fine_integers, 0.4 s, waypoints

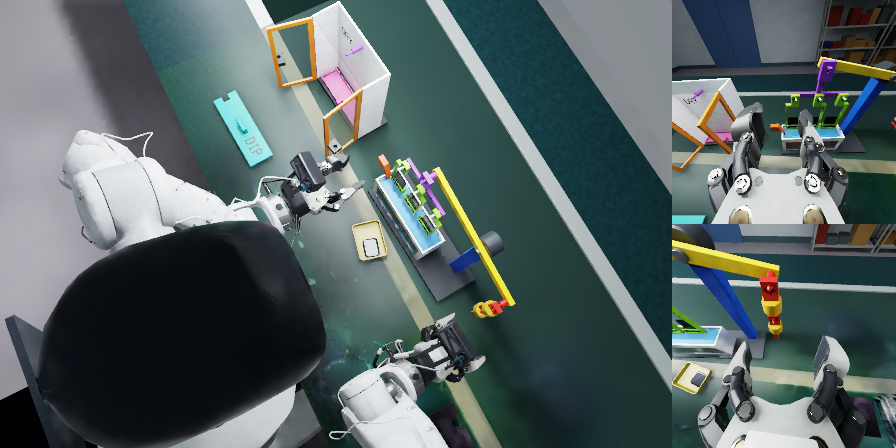R 423 -177 212, 94 8 -34, 8 -100 0, 90. L 363 204 284, 100 7 -2, 7 -100 -3, 45. Camera 187 -75 1213, 10 21 -97, 90 -45 0
42311,-17678,21223,-25356,-1035,-17729,8956,36278,20418,28406,-22003,-431,-21483,4487

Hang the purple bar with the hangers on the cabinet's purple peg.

42321,-17659,21242,-25349,-1038,-17734,8958,39245,16281,29662,-21820,-566,-21758,4556
